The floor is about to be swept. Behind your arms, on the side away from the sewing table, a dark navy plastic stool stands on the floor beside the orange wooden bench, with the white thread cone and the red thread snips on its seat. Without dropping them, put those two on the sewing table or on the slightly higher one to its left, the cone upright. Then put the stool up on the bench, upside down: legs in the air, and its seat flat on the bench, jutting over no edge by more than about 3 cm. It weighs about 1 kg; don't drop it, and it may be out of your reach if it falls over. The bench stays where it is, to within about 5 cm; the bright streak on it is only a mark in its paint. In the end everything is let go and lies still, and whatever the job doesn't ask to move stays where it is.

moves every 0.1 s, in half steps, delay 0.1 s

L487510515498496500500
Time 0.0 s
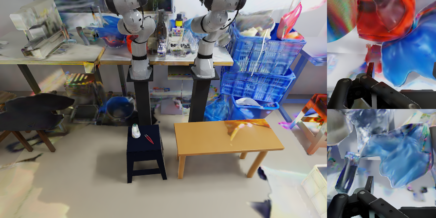C542 R590593665498588547400500495088e580549515 L436595659498589545400501494088e455548512

L472520530494492498500
L446536558490486499500
L433542576488482499500
L420552589484480497500
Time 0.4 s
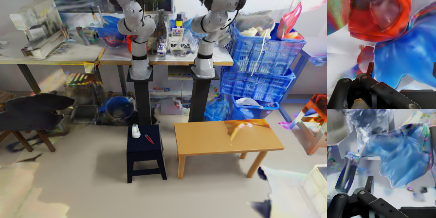C542 R590593665498588547400500495088e580549515 L427602668496592539401502484088e454537527

L416556594484478497500
L405556588484474497500
L401556577484474497500
L387554545484472495500
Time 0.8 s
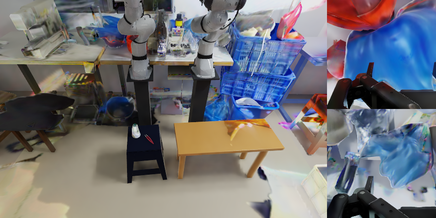C542 R590593665498588547400500495088e580549515 L408615685492596526406501466088e451523557

L377550524486468495500
L379544484490468495500
L381538462492470495500
L386530435494472494500
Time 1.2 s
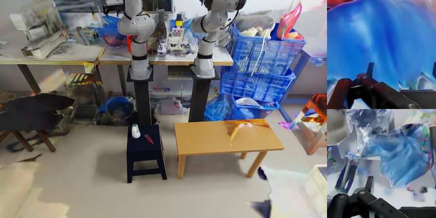C542 R590593665498588547400500495088e580549515 L385624685490598516415501447088e447521576

L391526427496474496500
L397524422496474496500
L397526420496474496500
L397524418496474496500
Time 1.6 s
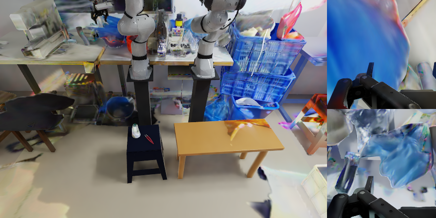C542 R590593665498588547400500495088e580549515 L358630666491599510430501428088e443522580

L402524416498474496500
L410522404498474496500
L413522397498474496500
L425518393498474496500
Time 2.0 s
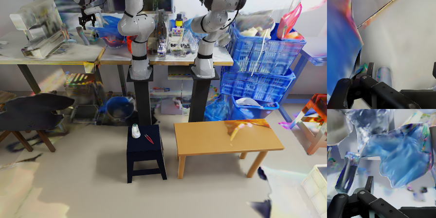C542 R590593665498588547400500495088e580549515 L339635645491599506447501415088e438523583

L433516388498472494500
L448514379498472494500
L456512375498474494500
L470510372498476496500
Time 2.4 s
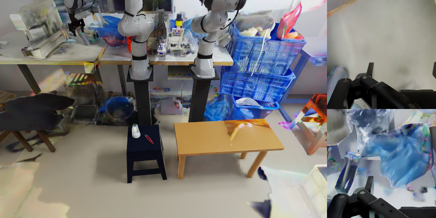C542 R590593665498588547400500495088e580549515 L327638619494600503466501406088e434524583

L478508369498476496500
L489508366500476496500
L497506366500476496500
L507508365500476496500
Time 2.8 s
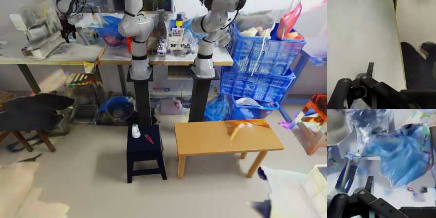C542 R590593665498588547400500495088e580549515 L323640594496600501482501402088e433524579

L513512367500476496500
L524520372500476496500
L530526372500478498500
L538532377500478500500
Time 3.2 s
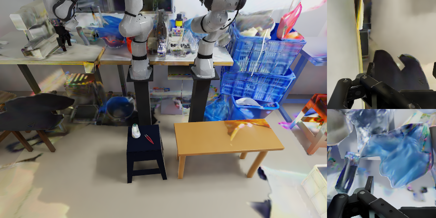C542 R590593665498588547400500495088e580549515 L328644562500600500503500400088e434524572

L544536379500478500500
L557542386500480498500
L561546390500480500500
L568554397498480500500
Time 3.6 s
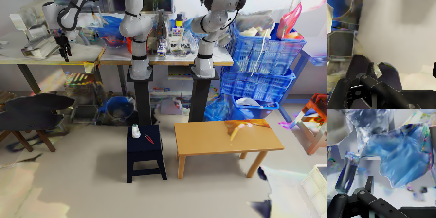C542 R590593665498588547400500495088e580549515 L338651540500600500518500402088e434524568

L572556401498482500500
L576558407500482500500
L578558405500482502500
L580560405500482502500
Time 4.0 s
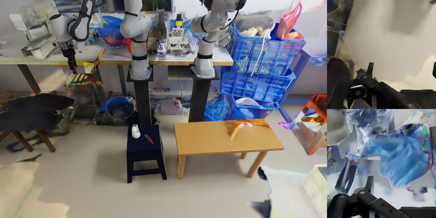C542 R590593665498588547400500495088e580549515 L356664516501600500535500406088e430525567

L578560407498482500500
L577562413500482500500
L579564415500482500500
L585568422500480502500
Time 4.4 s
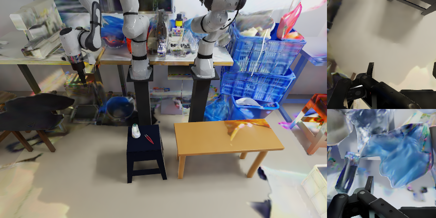C542 R590593665498588547400500495088e580549515 L374677497501600500548500412088e419530565

L590572430500478502500
L595578446500476502500
L597580454498476500500
L598580468498474500500
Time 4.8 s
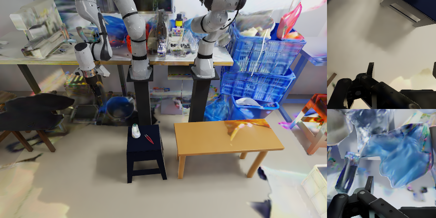C542 R590593665498588547400500495088e580549515 L396692484501600500563500423088e409538554

L601584477500474502500
L603584487500474502500
L606586491498472502500
L602586497498472500500
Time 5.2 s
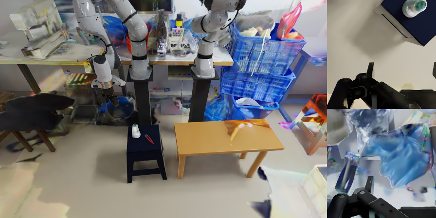C542 R590593665498588547400500495088e580549515 L419709482501600501578500438088e405550538

L602588497498472500500
L592598500498478502500
L581608507498484502500
L555612514500492500500
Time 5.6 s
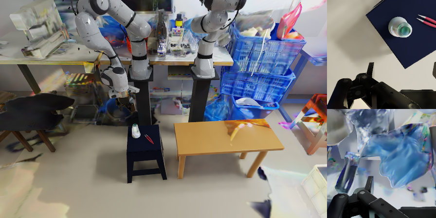C542 R590593665498588547400500495088e580549515 L440729483500600501588500453088e404566522

L537610518
L519582515
L517560511
L504524500
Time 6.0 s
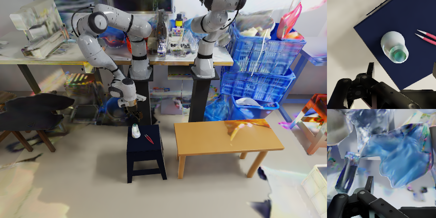C542 R590593665498588547400500495088e580549515 L446747487501600501588500453088e401584515

L500506498
L498498498
hold
hold
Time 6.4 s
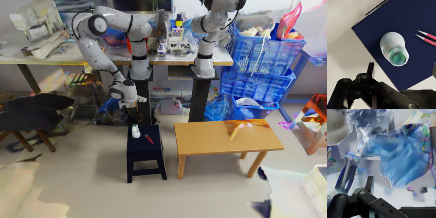C542 R590593665498588547400500495088e580549515 L446748487501600501588500453088e400587515

hold
L496514500
L496528500
L498554498
L500568498
L500574498
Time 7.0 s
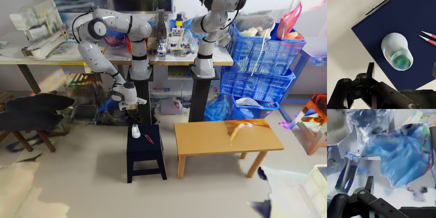C542 R590593665498588547400500495088e580549515 L446757487500600501588500453088e399594514

L500572498
L500558496
L500548496
L500524498
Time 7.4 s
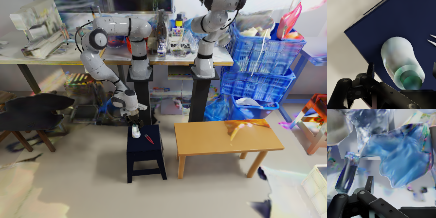C542 R590593665498588547400500495088e580549515 L446769487500600501588500453088e398606514

L500508500
hold
hold
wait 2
L500500500500498500460
